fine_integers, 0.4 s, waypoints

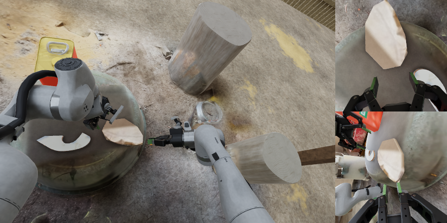R 519 -14 285, -14 84 -53, 56 -37 -74, 27. L 550 236 303, -5 -24 -97, -99 17 1, 78. Camera 292 112 1028, 48 -21 -85, 16 -93 32
51860,-1373,28479,-20123,-7041,-2089,2704,55034,23580,30275,18998,-22496,2241,7850

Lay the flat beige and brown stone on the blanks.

51925,-474,28466,-21583,-10957,-2292,4331,55036,23575,30266,18999,-22495,2244,7871
